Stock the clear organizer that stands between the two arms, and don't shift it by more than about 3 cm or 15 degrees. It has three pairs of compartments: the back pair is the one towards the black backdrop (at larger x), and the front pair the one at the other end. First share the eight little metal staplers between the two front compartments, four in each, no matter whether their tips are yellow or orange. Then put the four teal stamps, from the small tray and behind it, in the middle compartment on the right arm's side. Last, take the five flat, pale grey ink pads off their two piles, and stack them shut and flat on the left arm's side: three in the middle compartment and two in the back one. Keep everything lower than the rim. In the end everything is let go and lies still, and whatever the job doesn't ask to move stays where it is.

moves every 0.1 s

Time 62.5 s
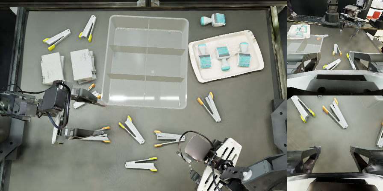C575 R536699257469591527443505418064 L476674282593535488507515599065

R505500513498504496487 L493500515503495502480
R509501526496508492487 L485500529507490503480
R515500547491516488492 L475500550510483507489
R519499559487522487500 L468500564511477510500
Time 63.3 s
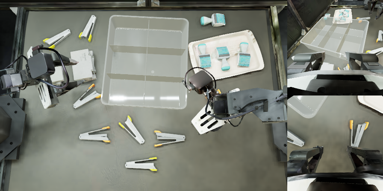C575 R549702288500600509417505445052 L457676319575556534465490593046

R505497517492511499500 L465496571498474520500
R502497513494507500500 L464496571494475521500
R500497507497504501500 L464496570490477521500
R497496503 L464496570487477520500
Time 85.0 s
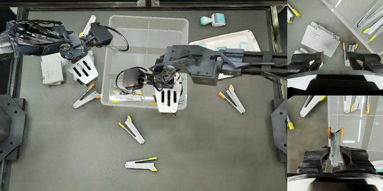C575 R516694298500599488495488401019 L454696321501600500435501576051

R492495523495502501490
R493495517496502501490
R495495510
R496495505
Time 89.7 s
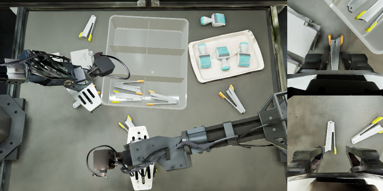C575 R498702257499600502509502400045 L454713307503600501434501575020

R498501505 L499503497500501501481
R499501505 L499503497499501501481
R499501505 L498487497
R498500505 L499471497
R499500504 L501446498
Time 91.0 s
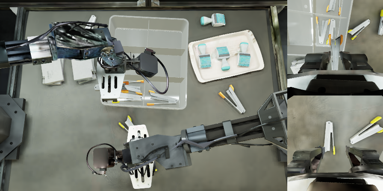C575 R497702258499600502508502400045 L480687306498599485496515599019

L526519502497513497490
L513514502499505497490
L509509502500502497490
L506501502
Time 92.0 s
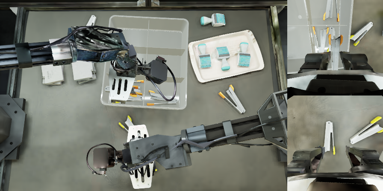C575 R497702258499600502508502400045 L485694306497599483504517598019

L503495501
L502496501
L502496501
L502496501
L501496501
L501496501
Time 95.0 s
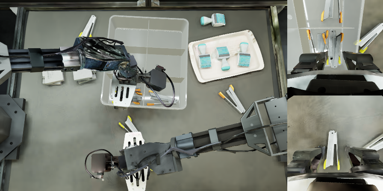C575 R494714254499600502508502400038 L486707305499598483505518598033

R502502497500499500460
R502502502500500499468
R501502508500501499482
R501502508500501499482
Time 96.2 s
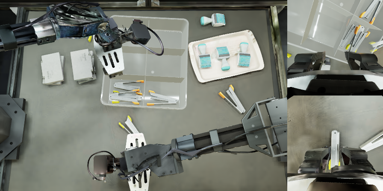C575 R497711255504600502508502400018 L475694327504599489457512590044

R502425527502502504490 L462493577506455501500
R506436547503503506490 L462494576506455502500
R511457565505504506490 L461493577506455503500
R518478575506506504490 L465498574505458503500
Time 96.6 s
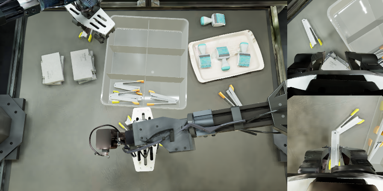C575 R502696273502600507503507400018 L462693352504600497416505554044

R520486577507506503490 L466504570504460504500
R520488573507505503490 L476513549503473503500
R518489569506504503490 L485519531502485502500
R514489555505504503490 L495517516502495500500
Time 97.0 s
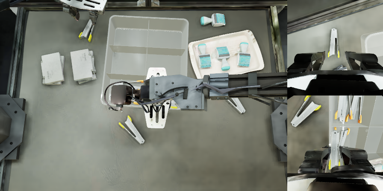C575 R510695299503599515496515401018 L454699366501600499404501526044

R509489541504503503490 L498512511502498499500
R504489525503501503490 L497506508
R501490516502500502490 L496503505
R499491508 L496500505
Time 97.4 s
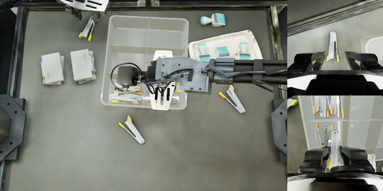C575 R513695309504598518493518402018 L455701367502600501404502526044

R497490503501499503490 L495500504
R496490500500499503490 L495500504
R496491499500499503490 L495500504
R497491499 L496499504
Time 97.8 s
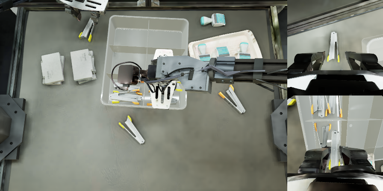C575 R513694309503598518493519402018 L454702367502600501403502526044

R496490499500499503490 L498499503
R497493499 L498499502
R498496499
R498497499
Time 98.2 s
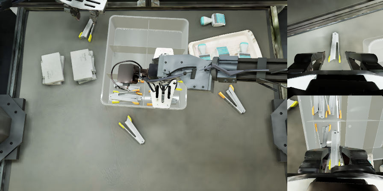C575 R513693309502598518493518402018 L454702368502600501403501525044

R498498500
R498499500
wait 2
R499516502 L501512501
R499533503 L502524502
R501542503 L502529502
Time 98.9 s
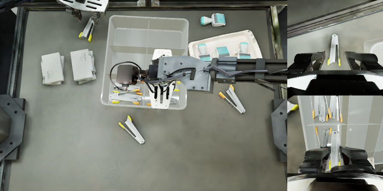C575 R511696310498598519494518402018 L454706369502600501403502525044

R505544503500501497490 L500528500
R505536503500501497490 L499522499
R505528502 L498519499
R506520501 L499513498
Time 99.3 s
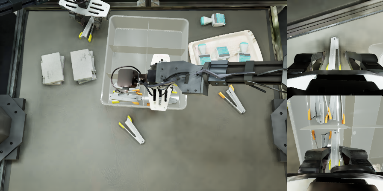C575 R511705311498598519494519402018 L455713369502600502403502525044

R506514500 L499507498
R507512500500501497490 L499504498
R507511500500501497490 L499503498
R506511500500501497516 L499503498
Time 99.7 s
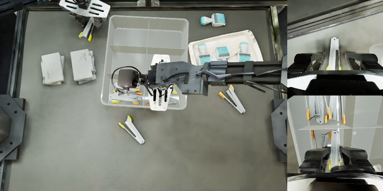C575 R511706311498598519493519402018 L455713369502600502403502525044

R506510500500501497516 L499503498
R505508500500500498514 L499502498
R504506500
R502503500
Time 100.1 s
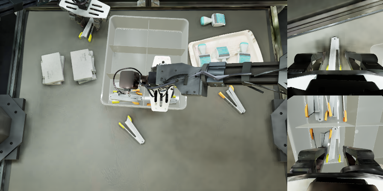C575 R512708311500598519494519402033 L454714369502600501403502525044

hold
hold
L500500500500500500460
L500500500500499500460
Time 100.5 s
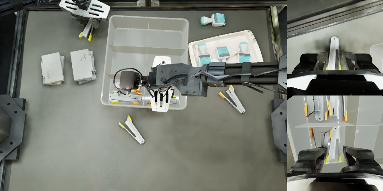C575 R513708311501598519494519402033 L454714368502600501403502525024

L499500500500500500469
L500500500500500500483
L499501500500500501483
L500500500500500500483
R501483498500501500500
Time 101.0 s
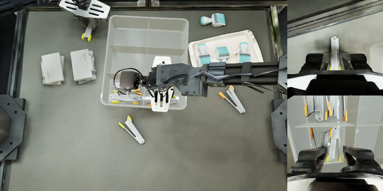C575 R513708311501598519494519402033 L454714368502600501403502525017

R503467496499502500500
R521454492498511501500
R535446490497520503500
R556462488495528504518 L500484500
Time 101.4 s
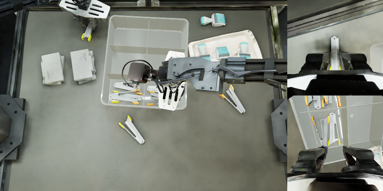C575 R522696308504599516477516404037 L454714368502600501403502525017

R569481489494533503518 L500467500
R574492489493535504511 L504444496501503500490
R575497489494535505500 L510424495503506499490
R570505489495532505500 L525440474504522500490
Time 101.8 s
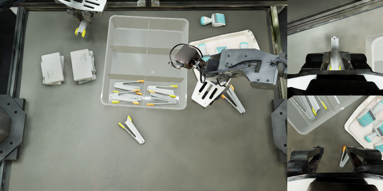C575 R549692304504600507438507422051 L453700366498600499404499529017

R564512489495529505500 L539463451505538501490
R545520492496520503500 L549481435505547502490
R528524494497513502500 L548489430505549502490
R513522496498506500500 L545492432506548502490
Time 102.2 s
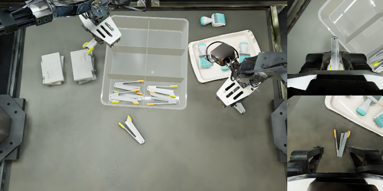C575 R564698302500600502421501439051 L467695345495600505434493574017

R506517498 L544492433506547501490
R503511499 L543492435506545500490
R502507499 L541492437506543499490
R502505499 L533492450505534499490
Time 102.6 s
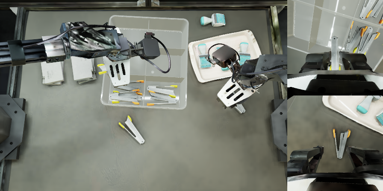C575 R565701302499600502420501440051 L481694323497599513482487597017

R502504499 L526492461504526498490
R501504499 L519494475503518498490
R501504499 L515494483502513498490
R501503499 L511494489501507498490
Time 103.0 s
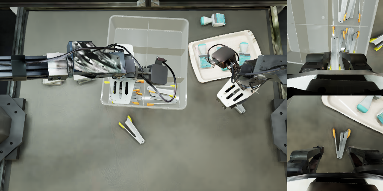C575 R565702301500600502420501440051 L486694314500599516502484599017

L508495493500504498490
L507495496500502498490
L507495496500502498490
L507495497
L507495497
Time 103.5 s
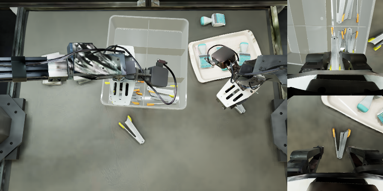C575 R565702301501600501420501440051 L486693314500599517504483599017

L507495497
L505496497
L503498498
hold
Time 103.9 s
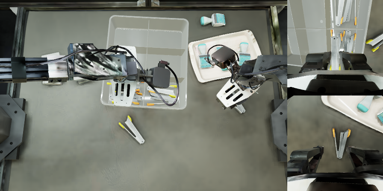C575 R565702301501600501420501440051 L488692313502599516504484599017

hold
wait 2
R509510500 L500513501
R517520500 L500525502
R516526500 L498531503
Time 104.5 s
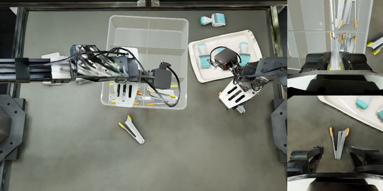C575 R568706301500600501420501440051 L489696313503599516505483598017

R511526500 L495531503
R505521500 L495524503
R504517500 L495519503
R503510500 L493512504
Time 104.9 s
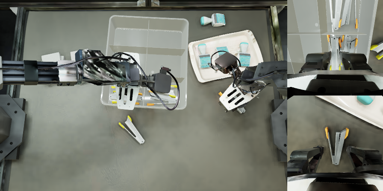C575 R569713301500600501419501441051 L490702313504599516507483598017

R503505500 L494508504
R503502500501499500460 L493507504500497501517
R503501500500499500460 L493505504500497501517
R502501500500500500462 L493505503500498501514
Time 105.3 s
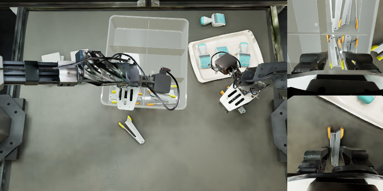C575 R570714301500600502420501440020 L490703313504599516506483598032

R500500500500500500480 L493505504
R500500500500500500481 L496503503
R500500500500500500481 L497501502
L498501501
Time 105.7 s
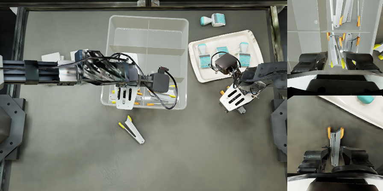C575 R570714301500600502420501440019 L488704314503599516505483598033

hold
hold
L496483502500494500500
L491467503499488500500
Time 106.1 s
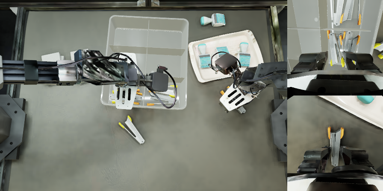C575 R570714301500600502420501440019 L486703314500599516501484599033

R500484500 L479462513497471499532
R500468500 L471465522496457497532
R484449501500494502490 L465477529496449496519
R468438503499488503490 L461487530495448496500
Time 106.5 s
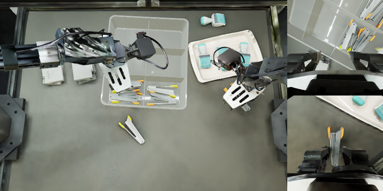C575 R569703301501600501422502437019 L475693322496599511450489586064

R445452502497478505490 L460495528495448497500
R428469501496470506490 L461497528496448496500
R419485500495467505490 L461497527497449495500
R415491500494466505490 L461498528497448494500
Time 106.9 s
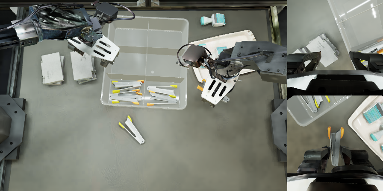C575 R546694303498600495449495414019 L460693332496600503407495536064

R418494499493467504490 L463501527498451494500
R420494500493468504490 L464504526499453495500
R436494498494475503490 L475511518500467496500
R450493497496482503490 L484518511500480497500
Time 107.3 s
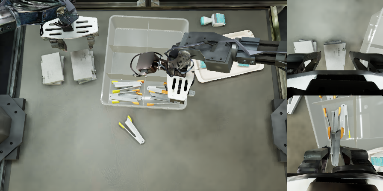C575 R522695304499599486482487402019 L449695340501600502401502484064

R464491497498488503490 L493518503500492499500
R473491497498491503490 L498516500
R482491496499494503490 L500512499
R488491496499496503490 L499508499
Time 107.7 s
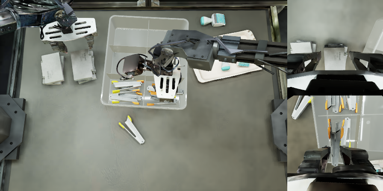C575 R516695304501599484491484402019 L448699341503600503402503479064

R491490495500498503490 L499505498
R492490495500499503490 L499505498
R493491495500499503490 L499504498
R492490495500498503490 L499504498
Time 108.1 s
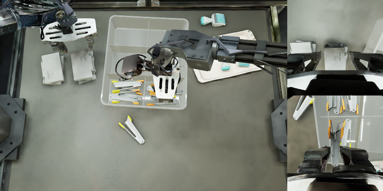C575 R515695304500599484492484402019 L448700341502600503402503479064

R494492497 L499503498
R496493498
R498495499
R499496500
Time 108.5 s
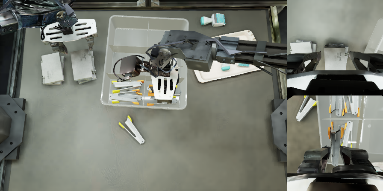C575 R514693303499599484493484402019 L448700341502600502402502479064

R500497501
R500497500
R500497500
hold
hold
